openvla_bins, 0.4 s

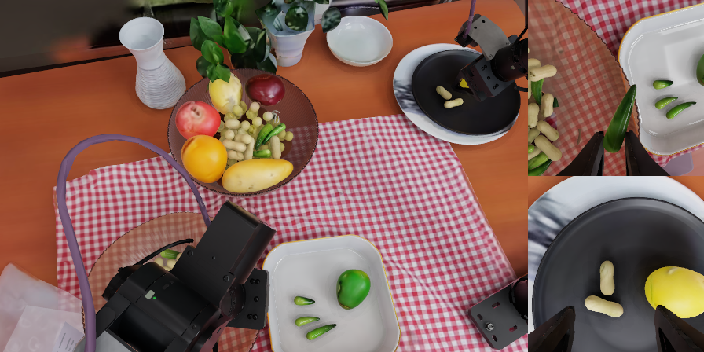R 393 -188 765, -21 1 98, 79 -59 17, 53. L -31 153 537, 19 20 96, 98 3 -20, 14. Camera 698, 0 -42 -91

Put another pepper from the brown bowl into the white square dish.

128 128 128 128 128 128 149 145 120 134 139 144 180 25
